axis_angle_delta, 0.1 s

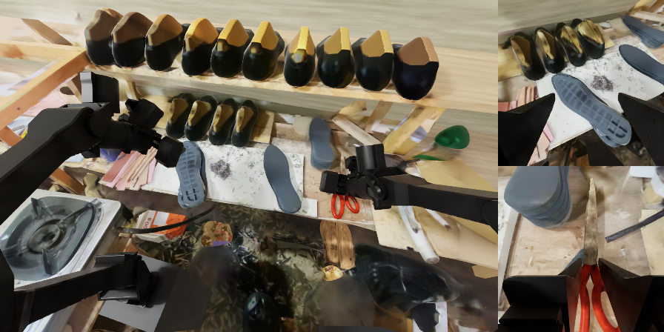R 417 -160 13, 54 12 -84, 9 -99 -8, 19. L 317 339 184, 63 -21 -74, -31 -95 0, 86. Camera 3 36 591, 58 16 -80, 26 -97 -1

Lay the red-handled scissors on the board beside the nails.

right position: 0.0 0.0 0.5; rotation: 0.37 -0.93 0.00 0.1; gripper: 0.0
left position: 0.0 0.0 0.0; gripper: 8.6
